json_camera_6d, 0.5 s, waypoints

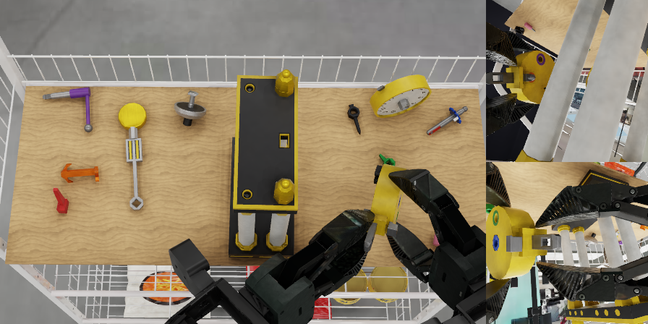R 176 38 954, -53 -60 60, -4 -69 -72, 82. L 147 79 914, 76 -51 39, -6 -66 -75, 36. Camera 1025, 0 -35 -94
{"right": {"position": [0.176, 0.038, 0.954], "rotation": [-0.848, 0.406, -0.339, -0.040, -0.689, -0.724], "gripper": 0.082}, "left": {"position": [0.147, 0.079, 0.914], "rotation": [-0.643, -0.547, 0.536, -0.058, -0.663, -0.746], "gripper": 0.036}}

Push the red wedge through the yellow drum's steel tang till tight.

{"right": {"position": [0.176, 0.039, 0.954], "rotation": [-0.847, 0.408, -0.340, -0.040, -0.687, -0.725], "gripper": 0.040}, "left": {"position": [0.129, 0.091, 0.907], "rotation": [-0.645, -0.545, 0.535, -0.055, -0.666, -0.744], "gripper": 0.036}}
